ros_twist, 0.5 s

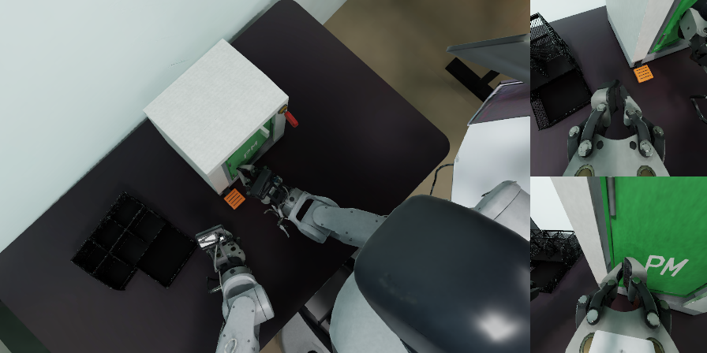R 480 -1 137, 97 23 -5, 23 -97 0, 0. L 408 144 107, 78 -30 -55, -35 -94 0, 0. Camera 253 126 1334, 14 -13 -98, -70 -71 0

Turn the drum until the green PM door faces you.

right_twist: {linear: {x: 0.012, y: 0.019, z: -0.001}, angular: {x: 0.00, y: 0.00, z: 0.00}}
right_gripper: {position: 0.000}
left_twist: {linear: {x: 0.000, y: -0.001, z: 0.000}, angular: {x: 0.00, y: 0.00, z: 0.00}}
left_gripper: {position: 0.000}
